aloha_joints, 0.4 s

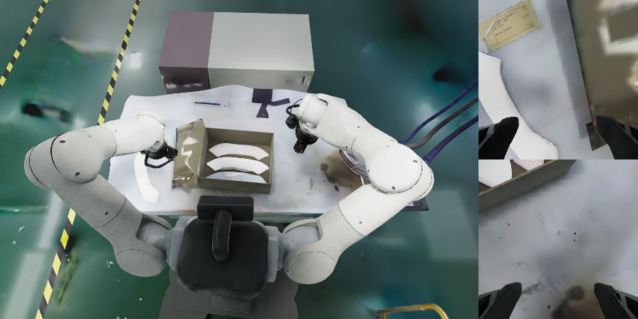R joints -120 51 112 -105 76 47 37, 421 -259 202, 14 -3 -99, 87 -47 13, 59. L joints 112 65 -91 -118 -155 35 14, 369 279 157, 16 6 -99, -15 -99 -8, 63. Camera -142 -38 1150, 46 2 -89, 4 -100 0
[1.947, 1.126, -1.594, -2.055, -2.709, 0.608, 0.237, 0.77, -2.100, 0.892, 1.950, -1.826, 1.335, 0.817, 0.648, 0.72]

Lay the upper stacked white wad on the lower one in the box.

[1.926, 1.028, -1.444, -2.031, -2.838, 0.535, 0.331, 0.77, -2.100, 0.892, 1.950, -1.826, 1.335, 0.817, 0.648, 0.72]
